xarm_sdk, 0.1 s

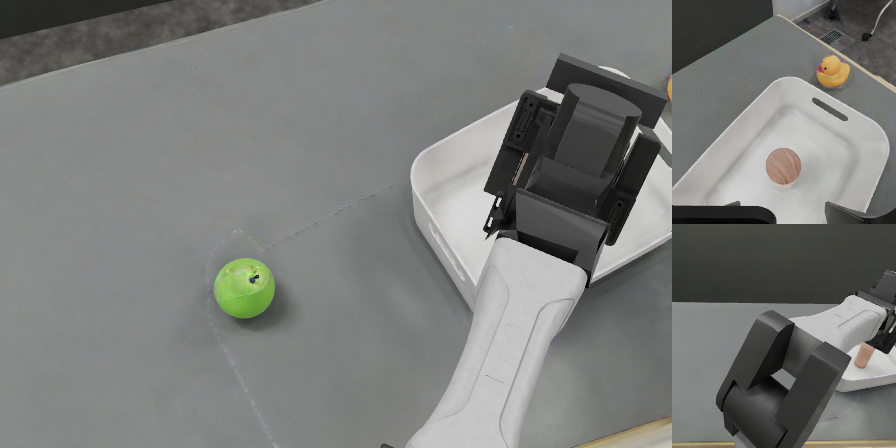R 416 206 159, 67 33 -66, 44 -90 -1, 74. Camera -1 26 968, 26 32 -91, 78 -63 0
arm.set_servo_cartesian([416.4, 206.2, 159.1, -179.3, -48.5, 25.6])
arm.set_gripper_position(846)

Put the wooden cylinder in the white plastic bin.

arm.set_servo_cartesian([416.8, 207.1, 157.6, -179.5, -48.5, 25.8])
arm.set_gripper_position(847)
